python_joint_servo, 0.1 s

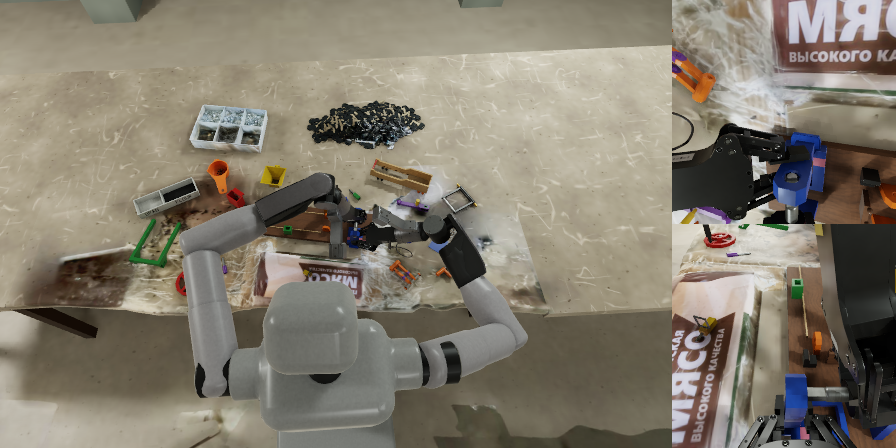R joints 24 54 -27 -100 33 22 61, 418 -100 51, 16 86 -48, 98 -18 0, 16. L joints -94 13 92 -78 11 -30 -63, 466 -105 86, 19 -36 -91, 17 93 -33, 32. Camera -122 -22 1145, 48 -1 -88, -5 -100 -1
right.servo_j([0.412, 0.935, -0.467, -1.742, 0.571, 0.375, 1.062])
right.gripper.move(0.016)
left.servo_j([-1.643, 0.227, 1.602, -1.366, 0.198, -0.527, -1.102])
left.gripper.move(0.032)

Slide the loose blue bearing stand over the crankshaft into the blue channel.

right.servo_j([0.440, 0.918, -0.480, -1.709, 0.560, 0.372, 1.076])
right.gripper.move(0.000)
left.servo_j([-1.665, 0.226, 1.632, -1.366, 0.182, -0.523, -1.079])
left.gripper.move(0.000)
